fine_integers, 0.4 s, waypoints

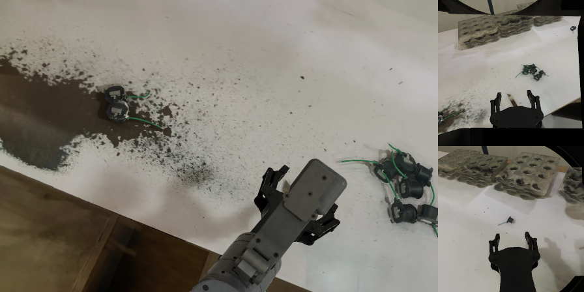R 465 -430 178, 73 33 -60, 39 -92 -3, 72. L 263 442 176, 75 -30 -59, -38 -92 -1, 72. Camera 113 508 758, 29 11 -95, 30 -95 -1
46490,-43036,17848,-25929,-5125,-12839,7240,26316,44236,17635,26133,-5209,13196,7240

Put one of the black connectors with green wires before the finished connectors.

46490,-43036,17848,-25929,-5125,-12839,7240,27754,54766,15120,27272,-3133,12916,6319
